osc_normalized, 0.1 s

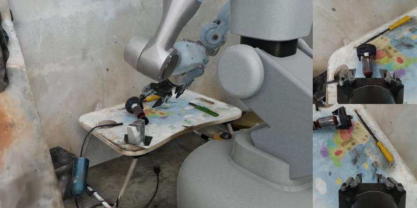R 505 -120 51, 37 26 -89, 83 -52 20, 34. L 446 87 71, 68 15 -72, -24 -88 -41, 64. Camera -593 865 581, 73 -58 -37, -62 -78 0

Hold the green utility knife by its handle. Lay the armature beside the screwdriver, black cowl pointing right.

[-0.071, -0.023, 0.001, 0.009, 0.014, -0.118, 0.23, -0.008, 0.002, -0.007, -0.007, 0.007, 0.007, -0.23]
